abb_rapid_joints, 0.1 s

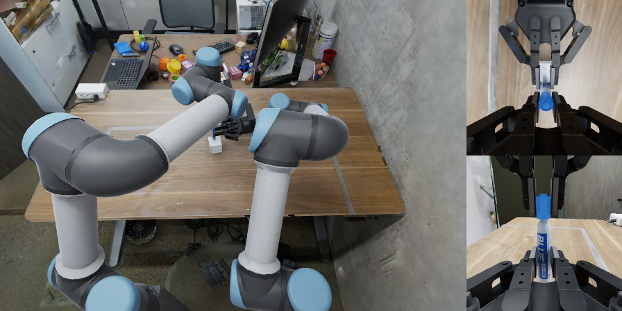R joints -192 -45 80 -53 -21 -164, 632 -16 121, -14 99 -11, 99 14 0, 16. L joints -213 -64 81 -107 -90 49, 629 1 191, 0 0 -100, -99 -14 0, 16. Camera -96 -37 985, 57 -4 -82, -4 -100 2
T_ROB_R: MoveAbsJ [-192.5,-44.6,79.8,-52.6,-21.1,-163.9], vmax, fine, tool0;
T_ROB_R: g_MoveTo 15.8;
T_ROB_L: MoveAbsJ [-213.1,-63.6,80.7,-106.8,-89.8,48.8], vmax, fine, tool0;
T_ROB_L: g_MoveTo 15.5;

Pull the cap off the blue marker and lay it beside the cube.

T_ROB_R: g_MoveTo 0.2;
T_ROB_L: MoveAbsJ [-213.2,-64.2,79.2,-104.9,-89.7,48.8], vmax, fine, tool0;
T_ROB_L: g_MoveTo 0.0;
